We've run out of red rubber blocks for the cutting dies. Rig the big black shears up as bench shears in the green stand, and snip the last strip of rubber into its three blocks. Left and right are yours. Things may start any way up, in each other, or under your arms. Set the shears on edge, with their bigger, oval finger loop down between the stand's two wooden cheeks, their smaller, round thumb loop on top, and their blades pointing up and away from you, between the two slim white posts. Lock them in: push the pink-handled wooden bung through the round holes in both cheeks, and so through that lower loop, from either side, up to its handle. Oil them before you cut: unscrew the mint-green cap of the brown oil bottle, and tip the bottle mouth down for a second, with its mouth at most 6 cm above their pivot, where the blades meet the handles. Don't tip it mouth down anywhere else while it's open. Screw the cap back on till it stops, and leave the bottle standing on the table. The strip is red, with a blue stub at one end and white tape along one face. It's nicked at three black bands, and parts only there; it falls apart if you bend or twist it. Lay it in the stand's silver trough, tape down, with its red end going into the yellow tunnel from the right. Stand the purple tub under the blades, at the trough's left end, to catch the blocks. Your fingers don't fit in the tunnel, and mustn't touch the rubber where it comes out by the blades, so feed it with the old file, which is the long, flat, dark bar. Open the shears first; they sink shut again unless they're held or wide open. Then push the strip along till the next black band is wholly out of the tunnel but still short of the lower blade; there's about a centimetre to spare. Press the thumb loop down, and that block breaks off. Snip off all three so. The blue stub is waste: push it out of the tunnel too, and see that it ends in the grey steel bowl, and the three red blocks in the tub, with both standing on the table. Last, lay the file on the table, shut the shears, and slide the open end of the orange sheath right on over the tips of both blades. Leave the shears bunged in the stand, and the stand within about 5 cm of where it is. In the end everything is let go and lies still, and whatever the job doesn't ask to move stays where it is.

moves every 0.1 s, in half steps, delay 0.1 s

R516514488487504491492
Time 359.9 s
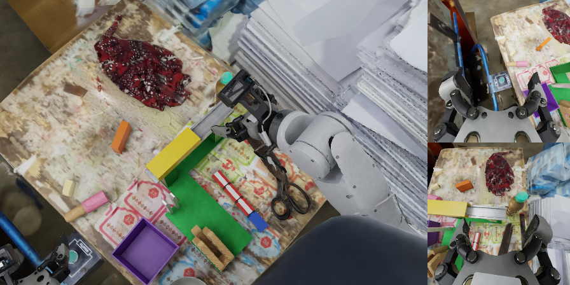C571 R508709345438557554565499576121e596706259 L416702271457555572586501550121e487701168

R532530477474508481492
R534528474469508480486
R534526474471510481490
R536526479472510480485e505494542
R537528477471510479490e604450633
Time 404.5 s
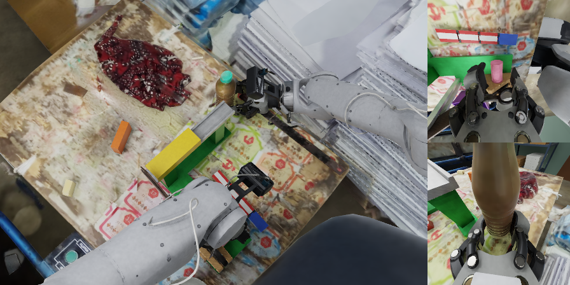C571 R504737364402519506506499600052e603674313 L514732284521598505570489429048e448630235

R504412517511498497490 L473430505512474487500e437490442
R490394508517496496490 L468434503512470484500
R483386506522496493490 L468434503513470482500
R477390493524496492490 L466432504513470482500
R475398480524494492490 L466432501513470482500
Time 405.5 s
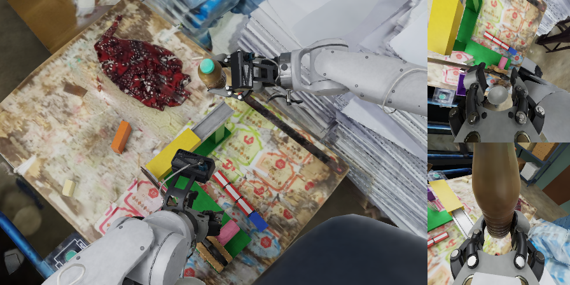C571 R497701357405530507497468595052e621656314 L500701287533587538592481465048e426626207

R481500423518494489490 L479456500509480487500
R485504419515494489490 L479456500508480488500
R488508418515492489490 L477456501508480488500
R489508417518492489490 L479456502509480490500
R495506446510496492490 L486474501505488494500
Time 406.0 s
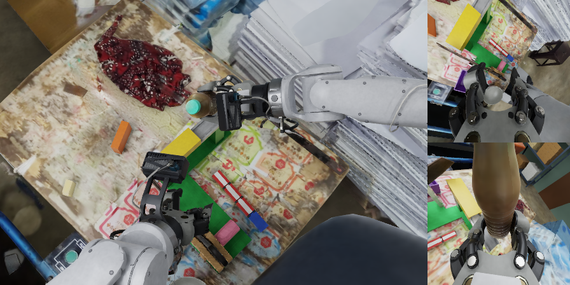C571 R492701340408537509489453588052e623654313 L494691288533580550594474480048e422627196

R495506444510494492490 L487474499505488494500
R499508436515494489490 L482464499507482490500
R494506421515492489490 L480458501509480490500e493516461
R496504445510494492490 L487472499507488493500e496516475
R499504453508496494490 L493480499505492494500
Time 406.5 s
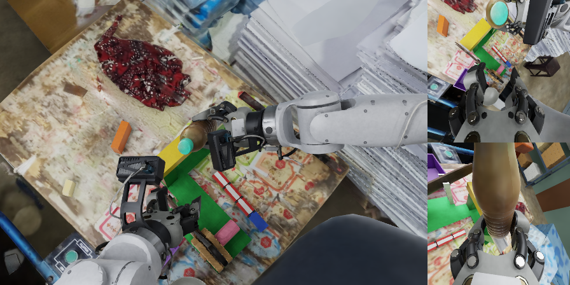C571 R491701327410543510482444581052e624653313 L490683289530575559595469491048e420628190

R498504458508496494490 L489480500504490493500
R498504455505496494490 L490480499503490494500
R498504463504496496490 L492484500503492497500
R499502469506496497490 L496486499503494497500
R499504475 L496488499503496497500
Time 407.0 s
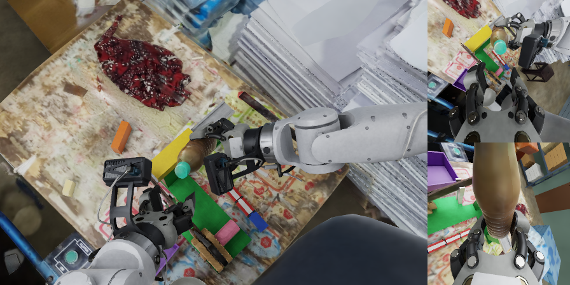C571 R490702318412547511477440576052e623654313 L487678290529572564594465498048e420630186

R499502477503498497490 L496490499503496497500
R500504479 L496492499
R499504477503498497490e498512496 L496492499503496497500
R500504479504498498490e498512496 L496490499503494497500
R499500483 L499494499
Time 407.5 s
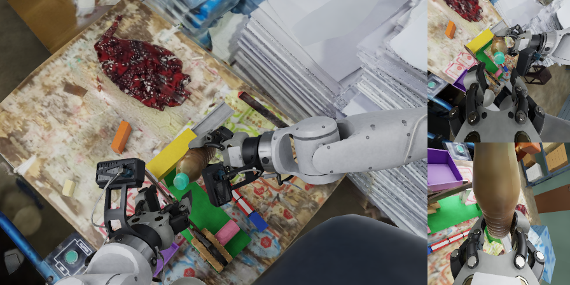C571 R490702314413548511475437574052e623655313 L486676290528570566593463500048e420630184

R500500492
R500500497
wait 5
L503510508
L508520518
L509526519
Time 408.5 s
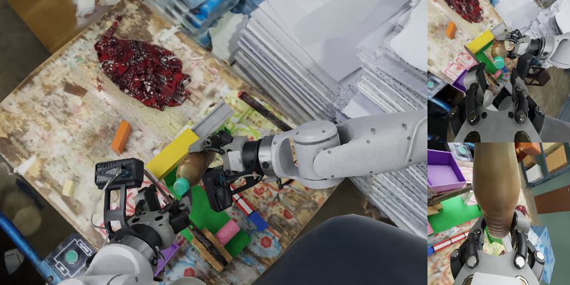C571 R490702313413548511474437573052e623656313 L487676291527569567593462501048e420630184

L509522517
L506518514
L503510508
L503510508
L505510510
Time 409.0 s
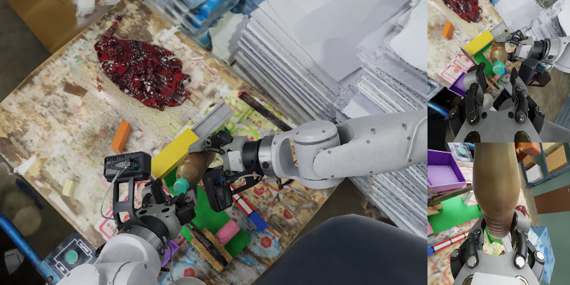C571 R490702313413548511474437573052e623656313 L488680294527569567592462501048e420632189

L505514510
L505512510
L505512510
L503506506500502500460
L500504503500500500460
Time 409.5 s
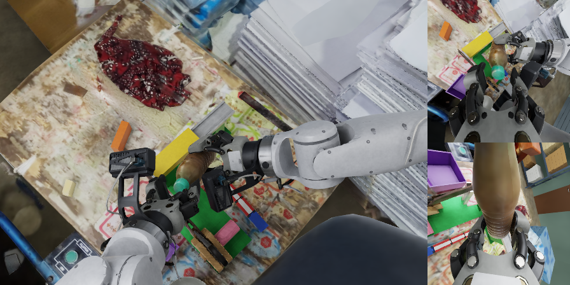C571 R490702313413548511474437573052e623656313 L489682296528569567592462501043e421633191

L500502500499500501462
L500502500500500500472
L500502500500500500472
L500502500500500500472
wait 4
L500500500487472472490
L500500500478442444490
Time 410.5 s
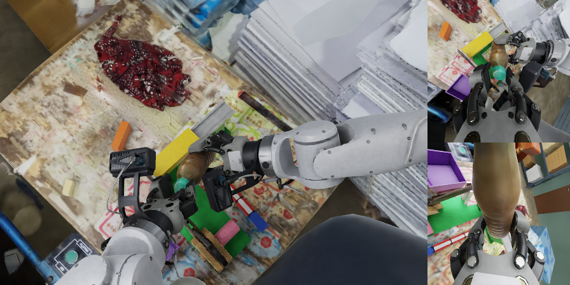C571 R490702313413548511474437573052e623656313 L489682296527569567591459505028e421636191

L500500500473430432490
L501502499473430432490
L503502500474432430490
L501500499473428429490
L500500497476442443490
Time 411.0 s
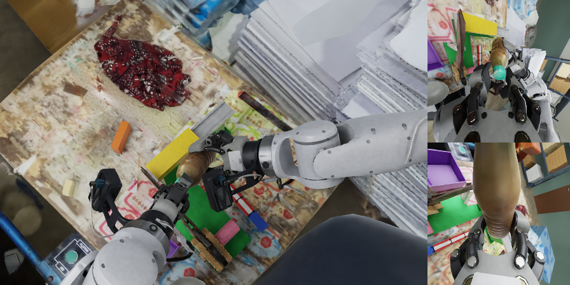C571 R490702313413548511474437573052e623656313 L488682297527569567539428558028e424654190

L501500496481456456490
L500498497489468468490e487470496
L500498497489472474490e480456495
R498498496 L495500493488474478490
L497498494489474476490
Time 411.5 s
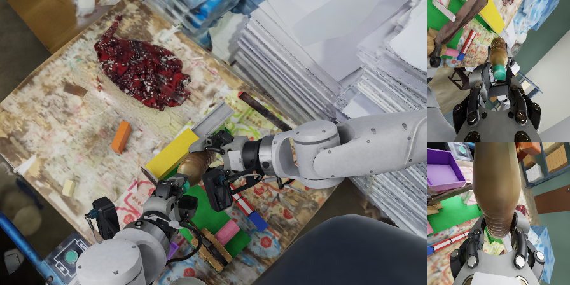C571 R490702313413548511474437573052e623656313 L488682297527568568492431572028e426657190

L497496492494484483490
L495494490497496494490
L495494493
L495494493
L495492490
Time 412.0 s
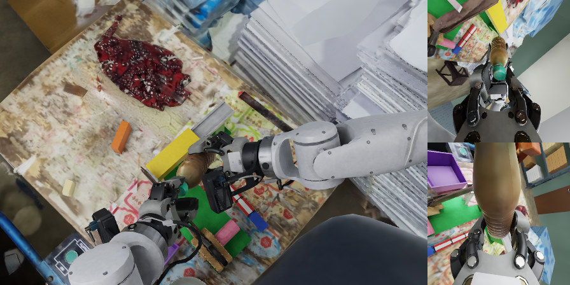C571 R490702312413548511474437573051e623656313 L487681296527569567477437574028e425657189

L497494492
L497492492
L495490490
L497494492
L498498496e494488495
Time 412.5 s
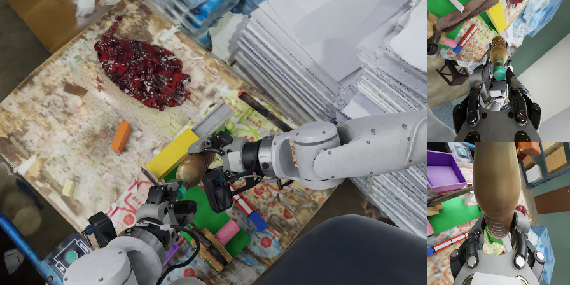C571 R490702312413548511474437573051e623656313 L486679294527569567477437574028e425656188

Le496488496
hold
hold
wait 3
R508522510508500494490 L491474486
R516542518517502491490 L485450472
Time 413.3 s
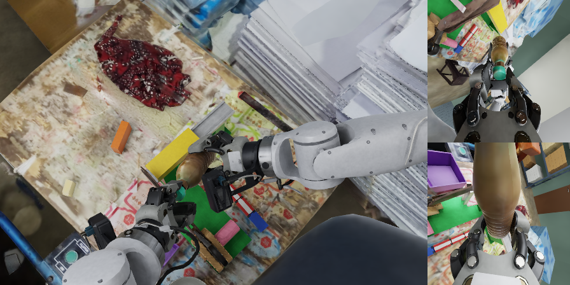C571 R490702313413548512474436572051e623656313 L486678293527569567477438575028e424654187

R520552508523504483490 L479430478
R520548493529504480490 L482426487
R513536480530502482490 L489452498
R513536477528502482490 L494480503
R512536475528500482490
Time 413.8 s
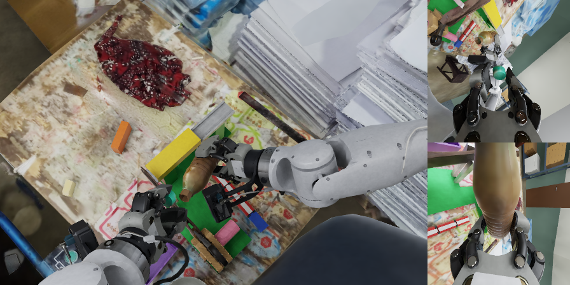C571 R495712316422555529467424555051e620660313 L483666289527569567477437574028e422647184

R513538474529500480490
R512534475530500482490
R507530477530498482490
R496510483531492487490
R488492492531486493490
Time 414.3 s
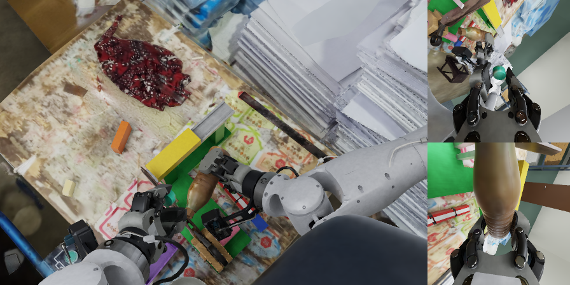C571 R497718313430555546455417532051e614666313 L483666289527569567477437574028e422647184

R486478501531484496490
R483472504532484497490
R482468502534482499490e494504500 Le497488494
R483470498535482497490e497502500 Le497488494
R484472496532484497490 L496500499
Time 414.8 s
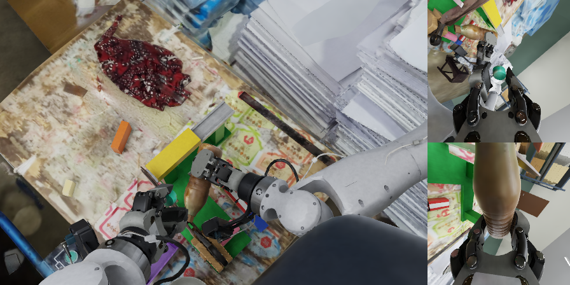C571 R493712314425542550450413498051e611667314 L483665289527569567477437574028e421646184

R481472494532482497490
R480472490532482497490
R481472488534482496490
R481472485534482496490
R482472484534482499490
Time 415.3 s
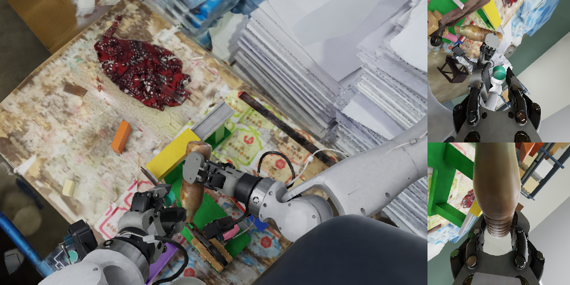C571 R488703312418529549451420465051e609666315 L483666289527569567477437574028e421645184

R484474479534482499490
R485478478534482496490
R483478477534482496490
R482478475532482497490
R485482475530484497490
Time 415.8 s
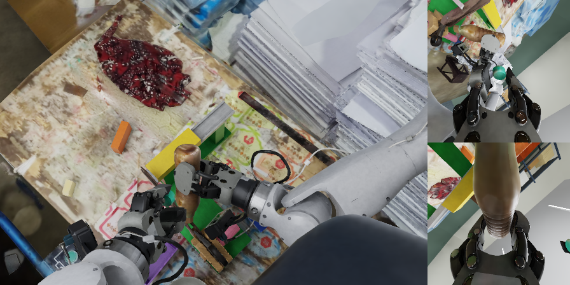C571 R484696307411516542458436435051e607664317 L483665289527569567477437574028e421645184

R489486476527486497490
R492490479521490498490
R497498489511494500490
R495498490508494500490e481478515
R497498489513494498490e475472518
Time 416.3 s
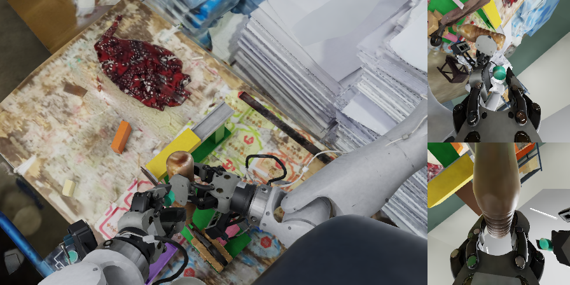C571 R482693303407509536464450421051e605662319 L483665289527569567477437574028e421645184

R494492486515492498490
R494492486514492499490
R495494487513494498490 Le497490497
R497498492510496498490e474474514 Le497488497
R498500496e477476514
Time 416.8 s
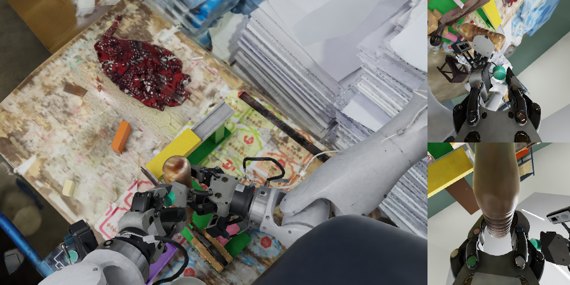C571 R481691300406507532468459414051e601658322 L483665289527569567477437574028e421644184

R498500496
hold
hold
hold
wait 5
R505508513483508501490
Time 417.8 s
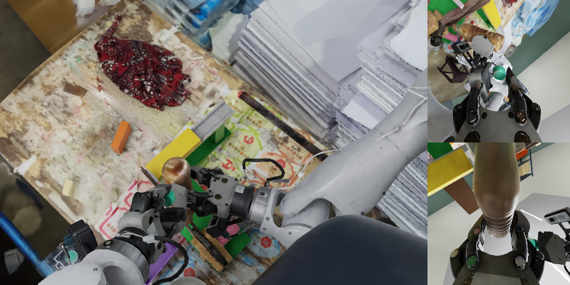C571 R481691300405506531469461413051e598655323 L483665289527569567477437574028e421644183

R511516526469514501490
R514516532465518503490
R516516533465520503490
R515520528465520503490
R517520526465518503490
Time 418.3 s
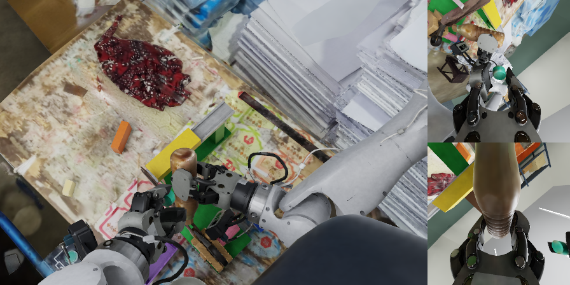C571 R483697306410515541459439432051e602658322 L483665289527569567477437574028e421644183

R518522522465518503490
R518522525466520504490
R518526519465518503490
R518528516465518503490
R520528513465520503490
